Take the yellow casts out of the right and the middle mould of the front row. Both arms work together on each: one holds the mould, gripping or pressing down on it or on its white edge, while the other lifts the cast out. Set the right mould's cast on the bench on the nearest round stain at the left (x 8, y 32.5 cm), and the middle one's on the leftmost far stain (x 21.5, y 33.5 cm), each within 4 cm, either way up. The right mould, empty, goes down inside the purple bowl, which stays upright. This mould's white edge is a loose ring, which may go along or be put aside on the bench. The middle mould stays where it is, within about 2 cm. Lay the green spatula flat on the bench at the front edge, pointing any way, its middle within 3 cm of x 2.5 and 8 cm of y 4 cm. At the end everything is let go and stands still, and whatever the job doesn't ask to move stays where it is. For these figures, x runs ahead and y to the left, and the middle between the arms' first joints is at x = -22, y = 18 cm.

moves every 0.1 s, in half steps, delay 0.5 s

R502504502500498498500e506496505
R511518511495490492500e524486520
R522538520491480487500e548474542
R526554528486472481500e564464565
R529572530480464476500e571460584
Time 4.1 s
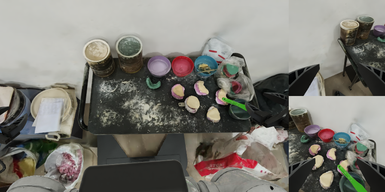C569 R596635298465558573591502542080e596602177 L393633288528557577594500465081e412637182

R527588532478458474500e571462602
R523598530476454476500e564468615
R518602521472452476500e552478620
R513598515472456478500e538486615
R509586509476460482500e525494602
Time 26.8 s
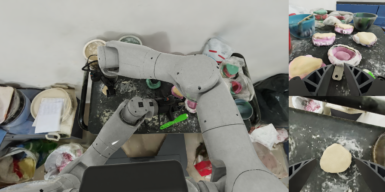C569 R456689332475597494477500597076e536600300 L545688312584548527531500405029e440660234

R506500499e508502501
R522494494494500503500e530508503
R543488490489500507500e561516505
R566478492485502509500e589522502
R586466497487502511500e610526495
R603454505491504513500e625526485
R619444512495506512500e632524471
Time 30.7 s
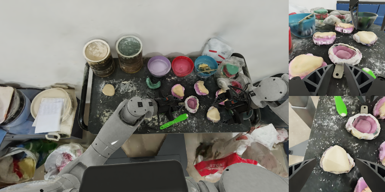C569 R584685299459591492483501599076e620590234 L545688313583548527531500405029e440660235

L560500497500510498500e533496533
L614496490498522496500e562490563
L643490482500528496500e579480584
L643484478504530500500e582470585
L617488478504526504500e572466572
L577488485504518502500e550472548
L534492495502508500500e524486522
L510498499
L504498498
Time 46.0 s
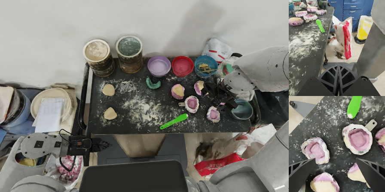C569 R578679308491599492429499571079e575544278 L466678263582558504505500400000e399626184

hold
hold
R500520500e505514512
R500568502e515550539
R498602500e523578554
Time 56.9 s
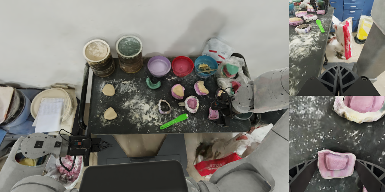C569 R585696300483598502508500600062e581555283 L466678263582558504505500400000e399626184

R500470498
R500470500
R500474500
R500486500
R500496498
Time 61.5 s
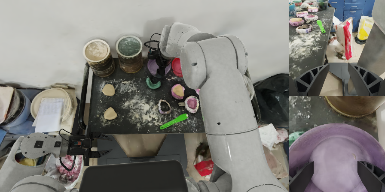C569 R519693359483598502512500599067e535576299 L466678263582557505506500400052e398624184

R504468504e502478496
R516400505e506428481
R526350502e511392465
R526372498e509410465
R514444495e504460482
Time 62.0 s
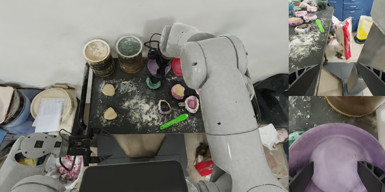C569 R519693359483598502512500599067e535575299 L466678263582558504505500400080e397624184

R506490496
R504502496
hold
hold
hold
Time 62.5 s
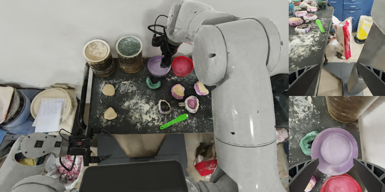C569 R523668360483598503513499599067e536559294 L466678263582558504505500400080e397624185

hold
hold
hold
hold
hold
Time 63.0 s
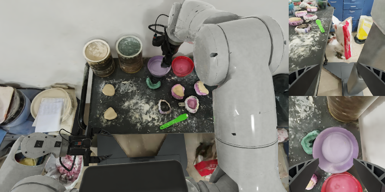C569 R523668359483598503513500599067e537558293 L466678263582558504505500400080e397624185

hold
hold
hold
hold
hold
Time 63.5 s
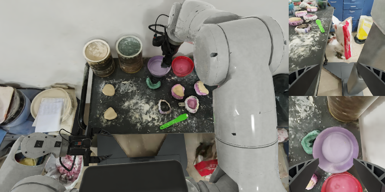C569 R523668359483598502512500599067e537558293 L466678263582558504505500400080e397624185

hold
hold
hold
hold
hold
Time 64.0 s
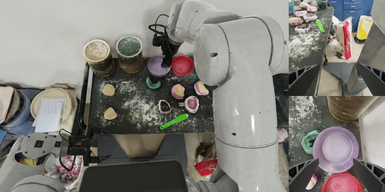C569 R523668359483598502512500599067e537558293 L466678263582558504505500400080e397624185

done
